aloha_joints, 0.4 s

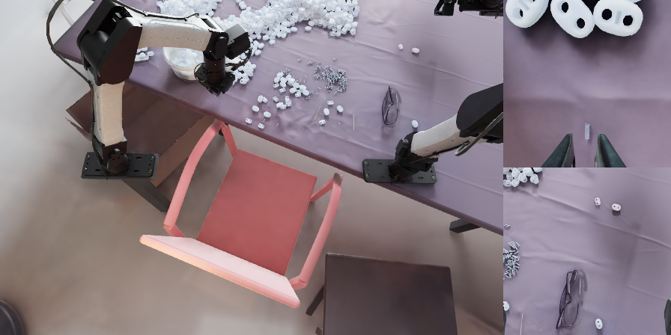R joints -12 76 99 -84 -6 -11, 272 -443 318, 50 -1 -87, 0 -100 1, 98. L joints -50 115 80 -56 -7 -20, 250 138 26, 9 10 -99, -49 -86 -13, 15. Camera -316 11 812, 37 1 -93, 3 -100 0
[-0.870, 2.008, 1.388, -0.971, -0.130, -0.352, 0.16, -0.216, 1.327, 1.734, -1.467, -0.099, -0.193, 1.00]

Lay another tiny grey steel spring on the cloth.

[-0.868, 2.045, 1.388, -0.973, -0.128, -0.355, 0.14, -0.216, 1.327, 1.734, -1.467, -0.099, -0.193, 1.00]
